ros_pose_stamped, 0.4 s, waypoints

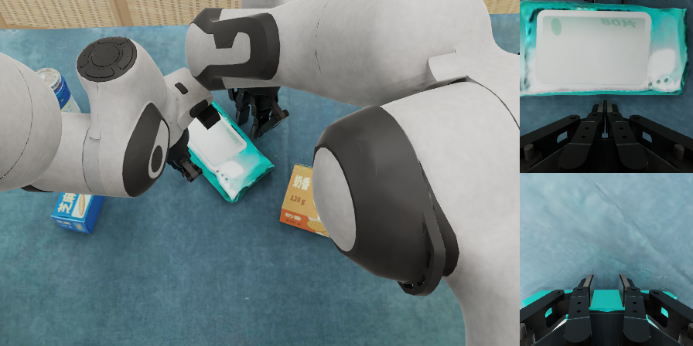R 629 -61 23, -12 15 -98, -80 -60 1, 30. L 551 51 23, 10 -15 -98, -81 -59 0, 1. Camera 98 -46 845, 47 -3 -88, -6 -100 0
right_pose: {position: {x: 0.6293, y: -0.0610, z: 0.0232}, orientation: {x: -0.890, y: 0.445, z: 0.088, w: 0.040}}
right_gripper: {position: 0.0301}
left_pose: {position: {x: 0.5508, y: 0.0507, z: 0.0235}, orientation: {x: 0.888, y: -0.450, z: 0.081, w: 0.043}}
left_gripper: {position: 0.0013}

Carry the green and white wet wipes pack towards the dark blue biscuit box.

right_pose: {position: {x: 0.6307, y: -0.0592, z: 0.0170}, orientation: {x: -0.891, y: 0.444, z: 0.087, w: 0.041}}
right_gripper: {position: 0.0302}
left_pose: {position: {x: 0.5522, y: 0.0511, z: 0.0174}, orientation: {x: 0.889, y: -0.449, z: 0.083, w: 0.043}}
left_gripper: {position: 0.0001}
